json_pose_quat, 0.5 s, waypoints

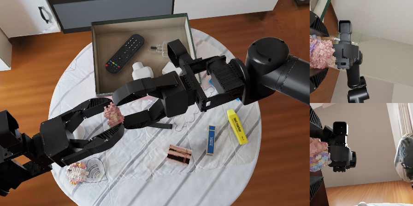R 373 69 210, -17 99 -2, -20 -5 -98, 79. L 368 70 210, 26 -96 8, -95 -24 21, 57. Camera 157 28 754, 38 -7 -92, -17 -99 0
{"right": {"position": [0.373, 0.069, 0.210], "rotation": [0.688, -0.713, 0.015, 0.131], "gripper": 0.079}, "left": {"position": [0.368, 0.070, 0.210], "rotation": [0.506, 0.579, -0.352, 0.534], "gripper": 0.057}}

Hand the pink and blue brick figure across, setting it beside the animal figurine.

{"right": {"position": [0.395, -0.046, 0.201], "rotation": [0.606, -0.792, -0.071, 0.028]}, "left": {"position": [0.413, 0.137, 0.155], "rotation": [0.360, 0.752, -0.388, 0.393], "gripper": 0.016}}
